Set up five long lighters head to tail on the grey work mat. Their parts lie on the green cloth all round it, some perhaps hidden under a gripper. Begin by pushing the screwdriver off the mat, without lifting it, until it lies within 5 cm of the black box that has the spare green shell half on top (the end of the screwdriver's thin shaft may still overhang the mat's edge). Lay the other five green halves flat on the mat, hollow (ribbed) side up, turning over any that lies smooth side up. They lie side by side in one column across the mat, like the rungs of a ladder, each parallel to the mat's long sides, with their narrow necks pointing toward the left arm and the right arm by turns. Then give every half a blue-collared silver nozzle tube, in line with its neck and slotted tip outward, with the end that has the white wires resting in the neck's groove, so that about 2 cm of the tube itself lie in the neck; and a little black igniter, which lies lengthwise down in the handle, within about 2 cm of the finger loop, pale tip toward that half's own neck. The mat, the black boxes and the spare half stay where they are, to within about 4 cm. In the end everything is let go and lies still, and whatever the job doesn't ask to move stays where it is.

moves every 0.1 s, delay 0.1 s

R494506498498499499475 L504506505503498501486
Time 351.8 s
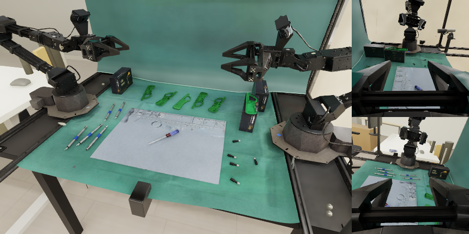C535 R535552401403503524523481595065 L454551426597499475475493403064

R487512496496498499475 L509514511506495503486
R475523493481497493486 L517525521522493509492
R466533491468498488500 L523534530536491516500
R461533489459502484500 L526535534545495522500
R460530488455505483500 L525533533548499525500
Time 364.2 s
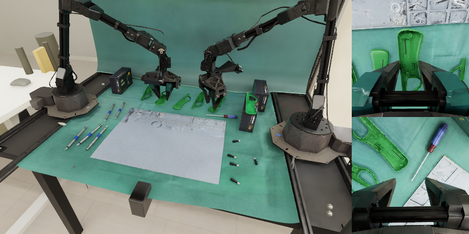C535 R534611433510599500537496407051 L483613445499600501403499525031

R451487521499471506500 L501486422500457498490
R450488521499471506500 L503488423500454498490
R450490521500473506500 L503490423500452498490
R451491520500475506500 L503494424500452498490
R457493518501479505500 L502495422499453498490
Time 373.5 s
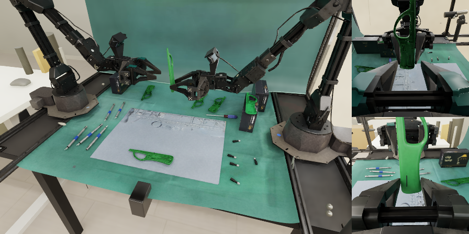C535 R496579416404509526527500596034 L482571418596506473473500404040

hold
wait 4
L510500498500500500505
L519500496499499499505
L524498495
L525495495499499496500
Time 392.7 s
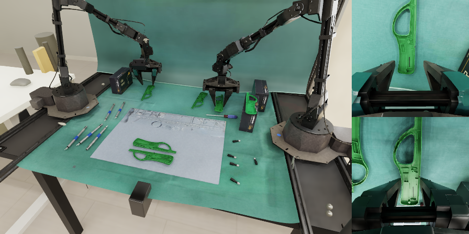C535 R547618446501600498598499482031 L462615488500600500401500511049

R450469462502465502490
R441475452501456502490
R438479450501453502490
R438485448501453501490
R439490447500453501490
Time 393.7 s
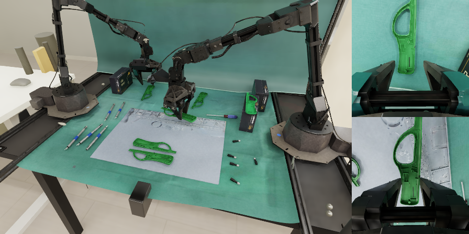C535 R500609407503600499547500588031 L462615488500600500401500511049

R460498466500481502490
R477508480501490503490
R489518491501495503490
R495513498500498502490
R498505499
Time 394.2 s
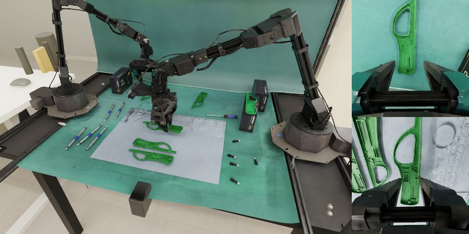C535 R489614397502600500527500596031 L462615488500600500401500511049

R498498499
R498497499
R498496499
R498496498
R498497498
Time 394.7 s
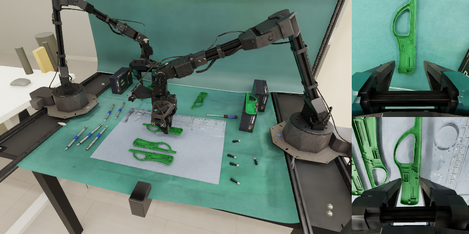C535 R489615397502600499526500596031 L462615488500600500401500511049

R499497499
R498497500
R499496500
R499497500
R499498500
R499497500
R499497500
R499497500
R499498500
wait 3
R498508499 L502501498
R497516498501500500490 L503502495
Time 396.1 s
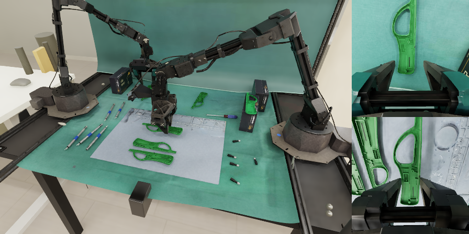C535 R488615397501600499526500596031 L462615488500600500401500511049

R499521498 L504511494500501500500
R502526498 L503520493
R504522497 L501523495
R506518496500500497490 L500520498
R506513498500500497490 L500512499
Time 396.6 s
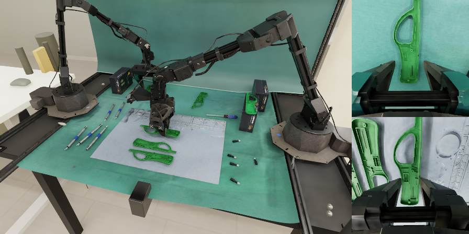C535 R486618397498600500526500597031 L463621486500600500401500513049

R506513498500500497490 L500506499
R506513498500500496490 L499502499
R506512498500500496490
R505509497
R504506498
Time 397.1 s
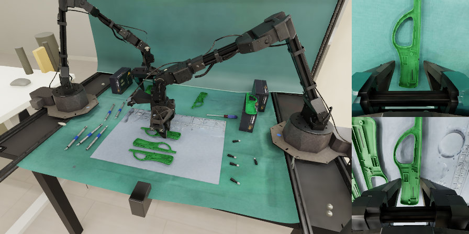C535 R487620396500600500525500597031 L463623486500600500401500513049

R502503499
R501502500
hold
hold
hold
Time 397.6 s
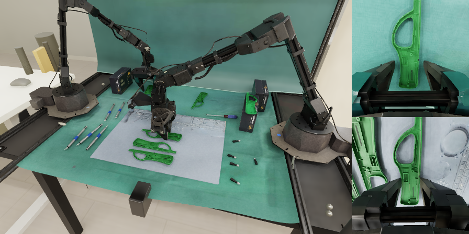C535 R488622396502600500525499597031 L463623486500600500401500513049

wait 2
R499500500500501501514 L501500500500500500473
R500500500500501500511 L500500500500500500473
R500500500500500500507 L500499501500500500484
R500500501 L500500500500500500491
R500500501 L501499500500500500492
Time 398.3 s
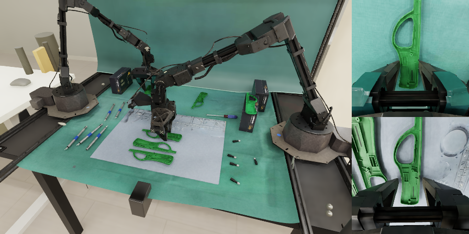C535 R488622396502600500526499597041 L463623486500600500401500513031

L501500501500500500492
R499489500500500501500 L502494501
R498478501500500502500 L502488501501500498490
R503470511500497502500 L503483501
R506463521500495504500 L504480501
R517465541500484503500 L505479494
R529470559500475501500 L507479488500499499490
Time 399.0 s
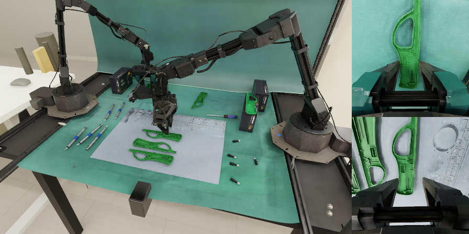C535 R490614399502600500518499598041 L462620485500600500401500512031

R535478569500466500500 L510479477500494499490
R538483572500461500500 L513479469501489499490
R539488571500456500500 L515481462501484499490
R539491569499454500500 L516484459501482499490
R538492570499455501500 L516485458501479499490
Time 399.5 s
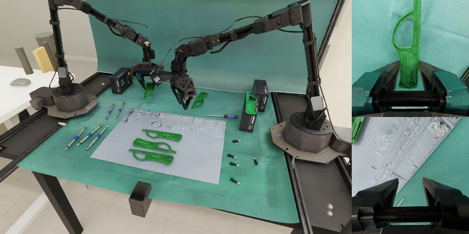C535 R505608428502600500456501590041 L466614472498600499400498495031

R539493569499457501500 L516486457501477499490
R538495567500463501500 L517486457501474498490
R535496565500468502500 L518487456501473497490
R526499554500477502500 L518488456501472497490
R521503543499486501500 L519489456501472498490
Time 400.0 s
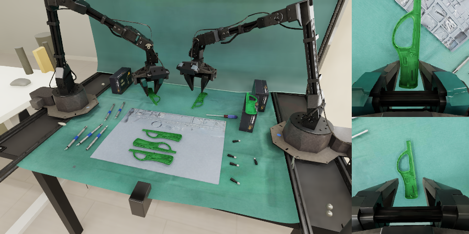C535 R522607457501600500411501546041 L471610451498600500411498454031

R511514523499493501500 L518492455500472498490
R504524508 L517495455500472499490
R500519500 L517496455500473499490
R501512497 L518496454500474499490
R501505497 L518497455500476498490
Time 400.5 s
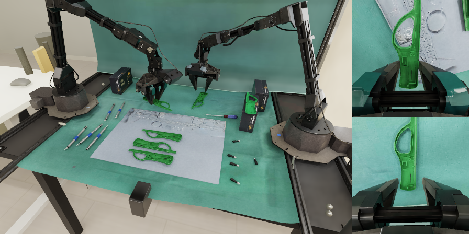C535 R526612466500600501407500538041 L477608431498600500442499418031

R502504497 L517499457500478498490
R501503497 L516499461500483498490
R502503497 L515499466500486499490
R501502498 L513500474500490499490
R501502499 L511499478500493498490
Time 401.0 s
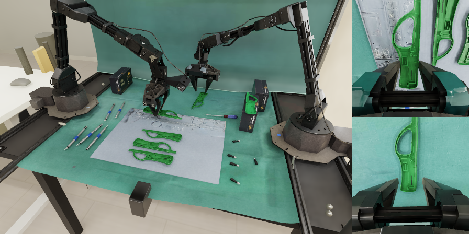C535 R526613465500600500407500538041 L481610414498600500470500405031

L507509488500497498490
L503519496
L503515500
L501507502
L502501503
